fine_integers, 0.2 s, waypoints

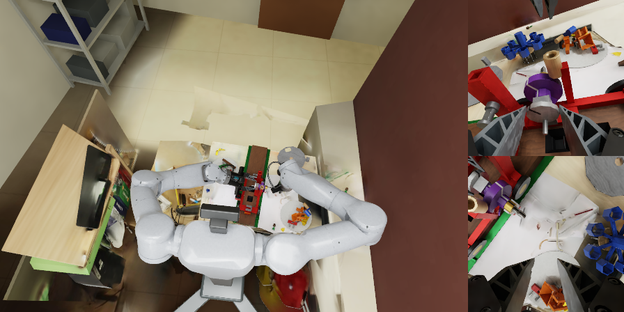R 346 -257 150, 14 -6 -99, 51 -85 12, 25. L 383 -117 79, 6 -88 -48, -96 8 -28, 37. Camera -155 -47 1355, 48 3 -88, 10 -99 2
34613,-25691,14996,29306,8114,1776,2517,38328,-11651,7936,14092,-18184,11418,3673

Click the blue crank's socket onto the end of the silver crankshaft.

34281,-27086,15130,28985,8477,1409,2552,38309,-11647,7940,14086,-18184,11421,0
